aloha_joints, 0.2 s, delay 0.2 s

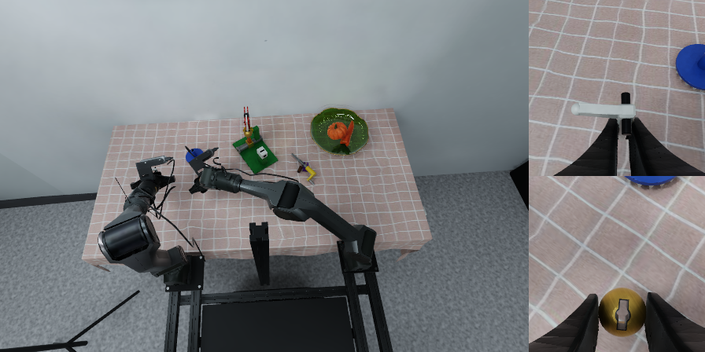R joints 63 141 -124 -20 53 40, 305 207 56, 39 24 -89, 55 -84 1, 32. L joints 22 81 -25 58 -15 -50, 317 372 111, 72 9 -69, 11 -99 0, 6. Camera -187 8 1011, 46 -2 -89, -8 -100 -2
[0.390, 1.413, -0.434, 1.016, -0.255, -0.871, 0.06, 1.107, 2.469, -2.157, -0.345, 0.925, 0.694, 0.32]

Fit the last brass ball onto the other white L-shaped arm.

[0.390, 1.413, -0.434, 1.016, -0.255, -0.871, 0.00, 1.110, 2.447, -2.169, -0.335, 0.934, 0.672, 0.00]
